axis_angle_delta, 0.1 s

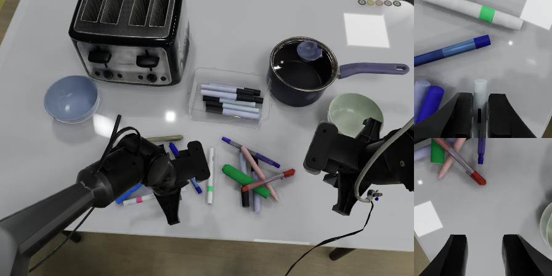R 294 -236 183, 24 5 -97, 90 -38 20, 26. L 282 60 48, 5 -14 -99, -97 -25 -1, 9. Camera 111 -14 692, 42 1 -91, 3 -100 0

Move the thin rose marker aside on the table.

right position: 0.0 0.0 0.0; gripper: 2.7
left position: -0.6 -0.5 -2.1; rotation: 0.30 0.26 -0.92 2.0; gripper: 0.0
